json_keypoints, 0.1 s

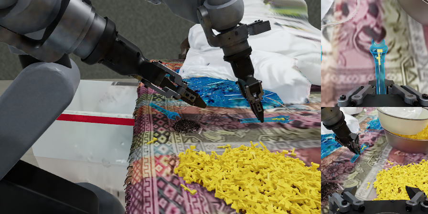R 304 -332 152, 79 21 -57, 26 -96 2, 90. L 549 -176 24, 37 -19 -91, -17 -98 14, 15. Camera 181 -737 301, 16 92 -37, 98 -18 0
{"right": {"points": [208.9, -356.9, 220.3, 289.8, -278.9, 151.0, 318.7, -384.9, 152.7]}, "left": {"points": [505.2, -153.5, 133.6, 546.2, -193.4, 26.7, 552.0, -159.4, 21.9]}}

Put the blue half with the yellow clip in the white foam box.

{"left": {"points": [503.6, -148.6, 162.7, 546.1, -181.5, 54.9, 549.4, -161.9, 52.1]}}
